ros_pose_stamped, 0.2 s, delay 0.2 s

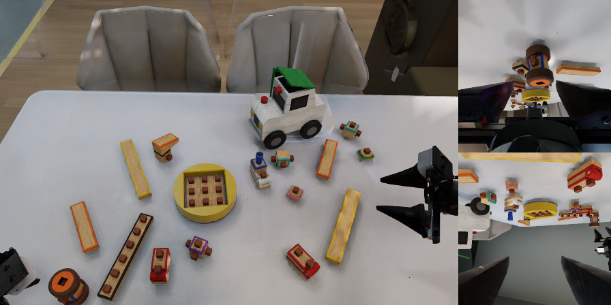R 313 -294 177, 43 80 -43, -88 48 1, 62. L 228 328 89, 43 -52 -74, 80 60 5, 64. Camera 5 27 702, 64 -7 -76, -11 -99 0
right_pose: {position: {x: 0.3128, y: -0.2943, z: 0.1773}, orientation: {x: -0.430, y: 0.727, z: 0.277, w: 0.459}}
right_gripper: {position: 0.0616}
left_pose: {position: {x: 0.2276, y: 0.3282, z: 0.0889}, orientation: {x: 0.426, y: 0.829, z: -0.141, w: 0.333}}
left_gripper: {position: 0.0640}

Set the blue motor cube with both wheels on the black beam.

right_pose: {position: {x: 0.3127, y: -0.2943, z: 0.1772}, orientation: {x: -0.430, y: 0.727, z: 0.277, w: 0.459}}
right_gripper: {position: 0.0630}
left_pose: {position: {x: 0.2138, y: 0.3327, z: 0.0806}, orientation: {x: 0.287, y: 0.850, z: -0.119, w: 0.425}}
left_gripper: {position: 0.0573}
